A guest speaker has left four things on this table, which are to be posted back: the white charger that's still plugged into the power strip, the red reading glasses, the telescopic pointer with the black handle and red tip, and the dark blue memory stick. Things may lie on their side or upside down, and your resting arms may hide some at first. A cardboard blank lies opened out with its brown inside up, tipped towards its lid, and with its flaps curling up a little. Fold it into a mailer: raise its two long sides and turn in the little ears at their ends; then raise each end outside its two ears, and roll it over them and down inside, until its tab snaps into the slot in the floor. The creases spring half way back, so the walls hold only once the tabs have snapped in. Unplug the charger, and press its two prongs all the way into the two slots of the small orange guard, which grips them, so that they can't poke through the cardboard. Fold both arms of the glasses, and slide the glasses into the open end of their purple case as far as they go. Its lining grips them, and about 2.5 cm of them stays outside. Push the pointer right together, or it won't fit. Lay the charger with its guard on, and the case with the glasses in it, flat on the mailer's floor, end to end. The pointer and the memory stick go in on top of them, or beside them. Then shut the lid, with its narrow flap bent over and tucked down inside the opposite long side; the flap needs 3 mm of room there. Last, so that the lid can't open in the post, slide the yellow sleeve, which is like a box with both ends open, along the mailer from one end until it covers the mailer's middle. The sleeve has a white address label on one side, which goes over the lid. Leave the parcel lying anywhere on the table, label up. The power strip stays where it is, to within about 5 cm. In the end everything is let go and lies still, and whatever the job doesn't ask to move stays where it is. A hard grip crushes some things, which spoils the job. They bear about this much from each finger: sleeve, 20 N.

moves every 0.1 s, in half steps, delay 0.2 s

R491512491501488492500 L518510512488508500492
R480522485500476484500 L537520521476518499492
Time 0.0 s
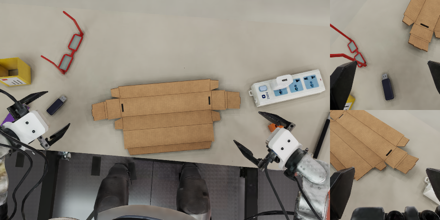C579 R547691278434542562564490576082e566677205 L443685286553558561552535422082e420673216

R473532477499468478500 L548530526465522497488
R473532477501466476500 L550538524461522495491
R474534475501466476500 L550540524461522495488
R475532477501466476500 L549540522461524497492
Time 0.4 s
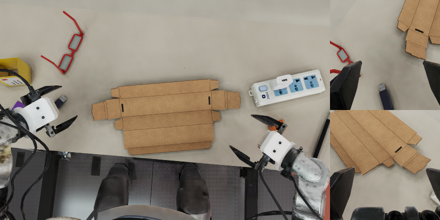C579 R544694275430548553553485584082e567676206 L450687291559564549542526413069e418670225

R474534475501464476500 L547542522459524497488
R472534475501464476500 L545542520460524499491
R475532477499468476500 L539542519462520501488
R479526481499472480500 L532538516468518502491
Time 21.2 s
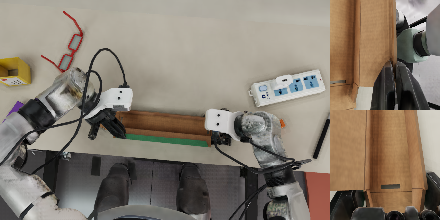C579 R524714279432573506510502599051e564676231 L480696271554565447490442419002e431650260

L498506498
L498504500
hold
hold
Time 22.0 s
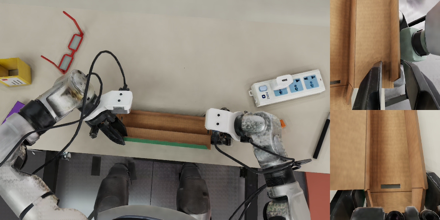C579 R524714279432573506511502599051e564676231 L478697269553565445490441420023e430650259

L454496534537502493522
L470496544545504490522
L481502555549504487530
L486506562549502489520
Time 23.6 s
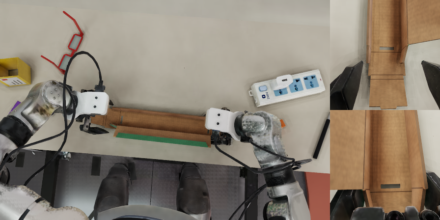C579 R524714279432573507512502599051e564676231 L469707283560579487489492401067e423652251

L511496505508504497500
L507492505506502497500
L505492505
L505492505
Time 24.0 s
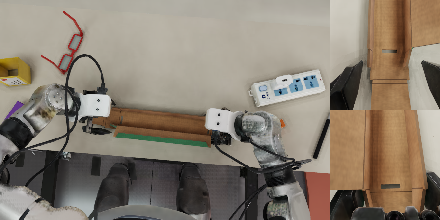C579 R524714279432573507512502599051e564676231 L470708284561579490489496401067e423652251

L503492506
L503492506
L503492504
L501494504
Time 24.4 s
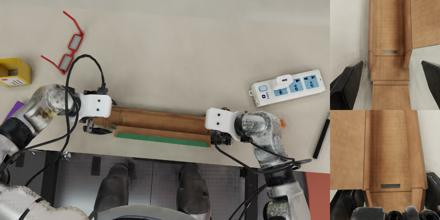C579 R524714279432573507512502599051e564676231 L470708284561579491489497401067e423652251

L501496504
hold
hold
hold
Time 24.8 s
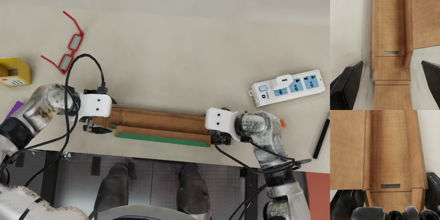C579 R524714279432573507512502599051e564676231 L470707284561579492489498401067e423653251

hold
Le497528490
Le495556480
L499496506e499574476
L500486514506500499500e507576479
L495488511e510558485
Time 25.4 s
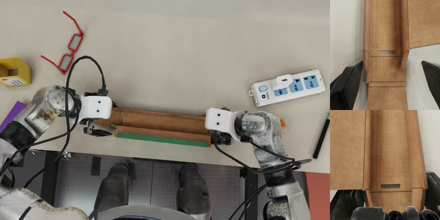C579 R524714279432573507512502599051e564676231 L471709283562578489488495401067e423658249

L488502502
L487510492495496505500
L494514487492496501500
L498510488494498501500
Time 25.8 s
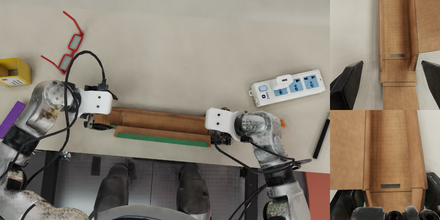C579 R524714279432573507512502599051e564676231 L471705286562578493487501401067e423664248

L497504494
hold
hold
L498512500500498498488
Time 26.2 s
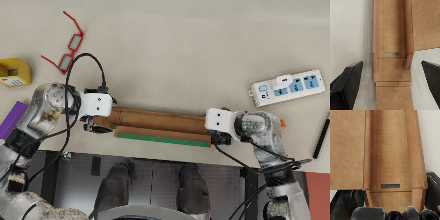C579 R524714279432573507512502599051e564676231 L471707284561578491488498401067e424667247

L496524501500498498488
L496520503500500500475
L498510502500500500481
L504506497500500500478
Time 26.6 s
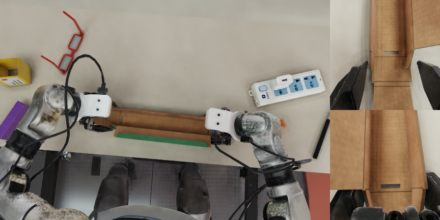C579 R524714279432573507511502599051e564676231 L471708284562578491488497401057e424668246

L508504497500500500486
L512504496500500500487
L516504496498500500493
L486488500499492496488
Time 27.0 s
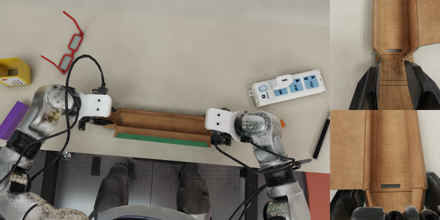C579 R524714279432573506511502599051e564676231 L470710285561579492489499401025e424668246

L458472502499484492491
L438458506500476488495
L459464510502482488500
L453472512504478485487
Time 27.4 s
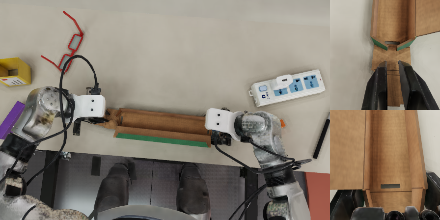C579 R524714279432573506511502599051e564676231 L466708284562578495496497400012e422667244

L439480512504474485488e482476470
L437482510502474488500e484476474
L461496511504470483500
L477514509504462481500
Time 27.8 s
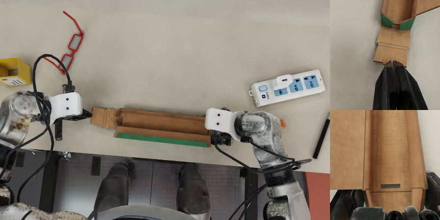C579 R524714279432573506511502599051e564676231 L456704285567574504509498400000e418663238

L489528508504472487500
L503534510505486493500
L513536506
L514540500
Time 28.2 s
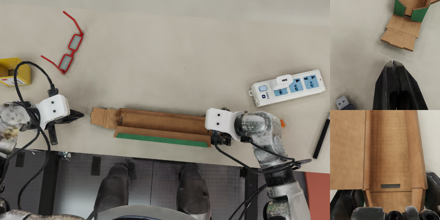C579 R524714279432573506511502599051e564676231 L452707286571568517526497403000e417664234

L522524497
L530512496
L531496492
L527486492
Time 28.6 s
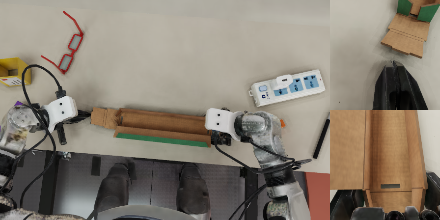C579 R524714279432573506511502599051e564676231 L456712287571568519527499404000e418667234

L527480492
L530476496
L530474496
L530474496
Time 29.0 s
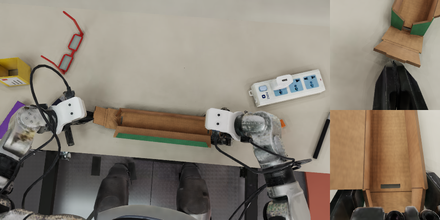C579 R524714279432573506511502599051e564676231 L461710286571568519527499404000e418666234

L520482497529528506500
L510490499558556514500
L502498498580578524500
L497504496582582525500
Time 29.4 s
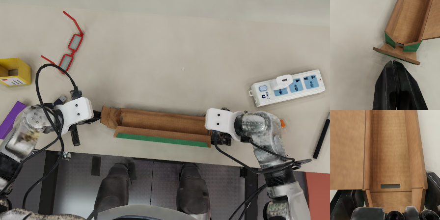C579 R524714279432573506511502599051e564676231 L465706286571567519519508402000e418665235

L497508494582584527500
L497508492582584525500
L499508490582584525500
L497506490582582525500
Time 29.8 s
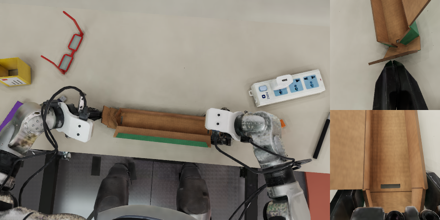C579 R524714279432573506511502599051e564676231 L465705286571568520475550417000e419667235

L497506490582582525500
L495508491580582526500
L489508491550552513520
L481510490520520501520e502504498
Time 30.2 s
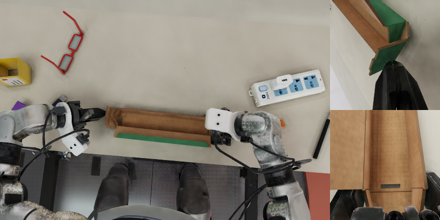C579 R524714279432573506511502599051e564676231 L466706286571567520435574484000e422671240

L489506493503504496529e487486492
L501506496499502496518
L511506492498502498509
L507502493
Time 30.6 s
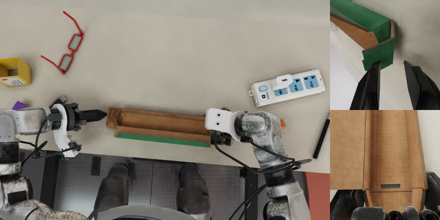C579 R524714279432573506511502599051e564676231 L463707285572566520432573506030e423673241

L507500493
L507500493
L505500493
L503500496
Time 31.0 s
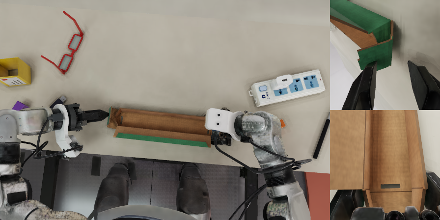C579 R524714279432573506511502599051e564676231 L463707285572566521432573506035e423672240

hold
hold
hold
hold
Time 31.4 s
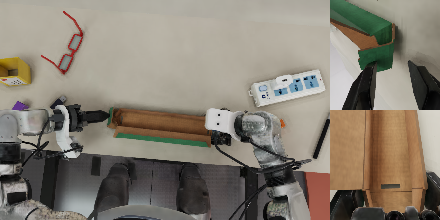C579 R524714279432573506511502599051e564676231 L464708285573566519432573506035e423673240

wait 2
L521500503
L541498507
L555498505
L557496500
L536498499e500500502
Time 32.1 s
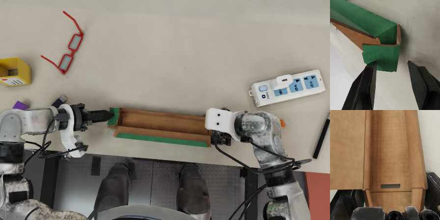C579 R524714279432573506511502599051e564676231 L466708285572566519432573505035e424673241

L524498497498504514500e498486512
L523498493496508529500
L523500491493510537500
L519502489493508539500
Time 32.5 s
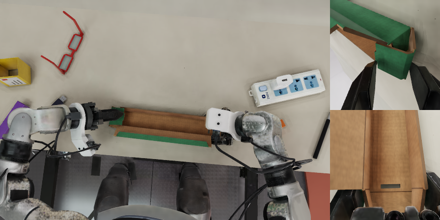C579 R524714279432573507512502599051e564676231 L472708286568571519427568506035e424672243

L515502490491508540495
L513504488491508542495
L511506490491506542494
L509508491491506542500
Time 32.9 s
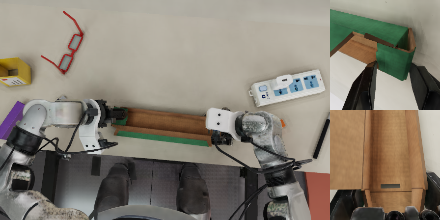C579 R524714279432573506512502599051e564676231 L473708286546587515411546508033e426668249

L507512491491504542494
L505516491492504543495
L501518492491504540491
L497518494493502537493e529480532
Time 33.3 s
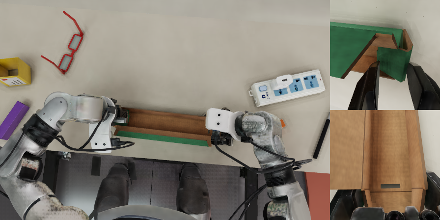C579 R524714279432573506511502599051e564676231 L473708285525596511403524509028e430666255

L494518497494500527488e517476524
L492520497494500519491
L492516497497498508492
L494508501
